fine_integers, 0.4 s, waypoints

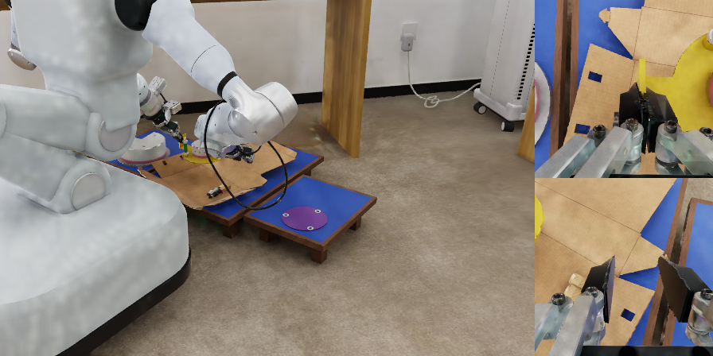R 378 -168 235, 74 22 -64, 28 -96 -1, 36. L 397 116 220, 62 -3 -78, -6 -100 -1, 4. Camera -823 -1100 959, 73 51 -46, 58 -82 0
37846,-16769,23465,-27078,-3850,-12670,3605,39715,11555,21961,29518,-924,10288,397

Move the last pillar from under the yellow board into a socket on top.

37029,-23246,21372,-28020,-4164,-10937,3646,37352,11478,17761,29464,-921,10132,0
